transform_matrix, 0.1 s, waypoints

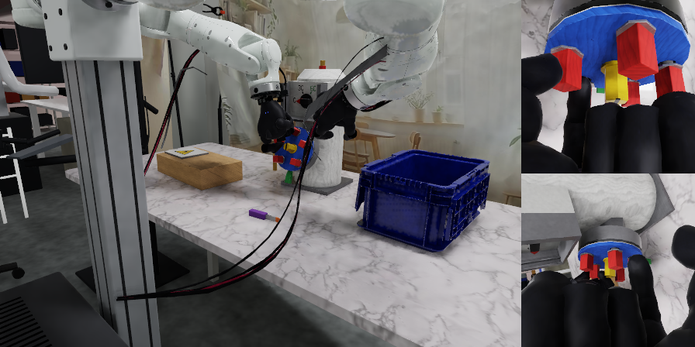R 481 -203 207, 57 4 -82, 5 -100 -1, 28, tips -17 -138 197, -5 -168 191, -30 -138 94, -13 -136 83, 2 -128 80. L 498 9 162, 68 42 -60, -23 -66 -72, 16, tips -27 154 183, -18 166 177, -29 139 86, -18 136 76, 1 130 70. Camera -291 -662 371, 70 65 -29, 68 -73 0
right matrix: 0.817 0.051 0.574 0.481 0.037 -0.999 0.036 -0.203 0.575 -0.008 -0.818 0.207; gripper: 0.028; thumb: -0.017 -0.138 0.197; index: -0.005 -0.168 0.191; middle: -0.030 -0.138 0.094; ring: -0.013 -0.136 0.083; little: 0.002 -0.128 0.080
left matrix: 0.699 -0.228 0.678 0.498 -0.625 -0.656 0.423 0.009 0.349 -0.720 -0.601 0.162; gripper: 0.016; thumb: -0.027 0.154 0.183; index: -0.018 0.166 0.177; middle: -0.029 0.139 0.086; ring: -0.018 0.136 0.076; little: 0.001 0.130 0.070

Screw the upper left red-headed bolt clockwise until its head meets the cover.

right matrix: 0.818 0.051 0.573 0.481 0.038 -0.999 0.034 -0.202 0.574 -0.006 -0.819 0.206; gripper: 0.030; thumb: -0.016 -0.138 0.197; index: -0.005 -0.168 0.190
left matrix: 0.697 -0.226 0.680 0.500 -0.622 -0.662 0.418 0.008 0.356 -0.715 -0.602 0.162; gripper: 0.029; thumb: -0.032 0.150 0.185; index: -0.021 0.172 0.181
